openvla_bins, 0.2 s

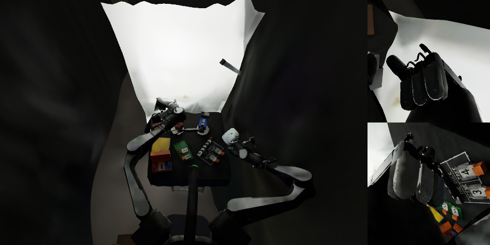R 305 139 1205, 0 54 84, 39 77 -50, 97, tips 26 133 65, 32 7 74, 21 72 4, 37 72 -9, 51 70 -22. L -132 -44 1225, 1 53 84, -33 -80 51, 20, tips 28 -95 80, 26 -49 82, 14 -73 20, 29 -74 7, 44 -78 -6. Camera 1182, -1 -54 -84

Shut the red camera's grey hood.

128 128 128 128 128 128 255 128 128 128 128 128 128 128 128 128 128 128 128 128 128 128 128 129 130 128 128 129 67 128 128 128 128 129 128 128 128 128 128 128 128 128 128 128
